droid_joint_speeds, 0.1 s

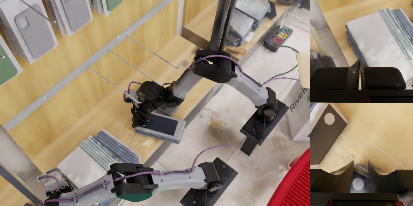R joints 33 140 73 29 -16 6, 423 150 50, 48 65 -58, 66 -71 -25, 33. L joints 58 153 129 -70 61 82, 369 532 142, 72 -49 -49, -46 -87 19, 0. Camera -104 596 1274, 36 -40 -84, -75 -67 0

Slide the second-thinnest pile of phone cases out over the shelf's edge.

[0.01, 0.00, 0.01, -0.01, 0.00, 0.00, 0.63, 0.00, 0.01, 0.02, -0.01, 0.00, 0.01, 1.00]
